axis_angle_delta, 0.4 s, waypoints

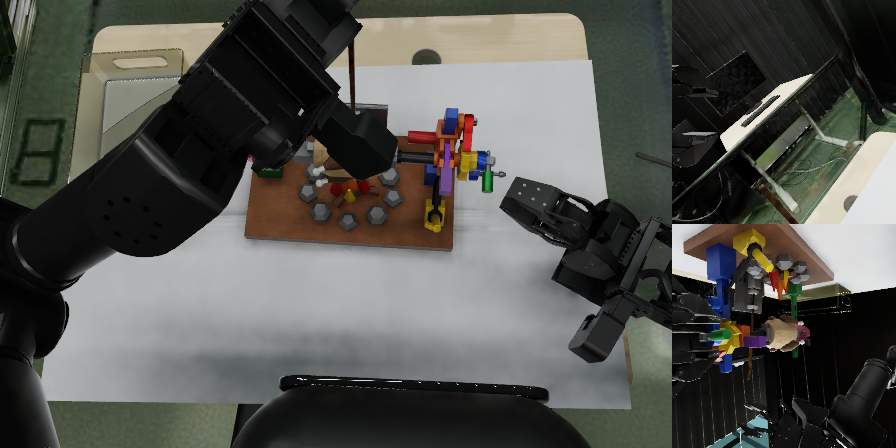R 368 -162 155, 51 86 3, 0 -4 100, 24. L 532 27 362, 87 -39 -31, 2 66 -75, 35. Camera 137 8 821, 29 6 -96, 1 -100 -6

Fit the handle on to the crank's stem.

right position: -1.0 -1.9 0.0; rotation: 0.25 -0.27 -0.93 0.3; gripper: 2.5
left position: 7.3 9.4 -1.0; rotation: -0.53 0.71 0.46 31.0; gripper: 3.6
